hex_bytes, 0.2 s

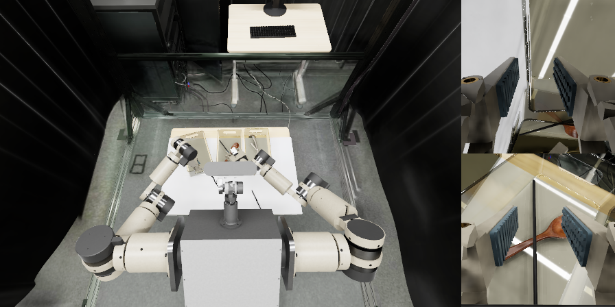R -13 1212 691, -32 63 71, 85 -14 51, 38. L -192 1202 586, 19 98 10, -29 -4 96, 31. Camera 1303, -1 87 48, 100 1 0

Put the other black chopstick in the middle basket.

8137FD78080080080077080080080080080080092E
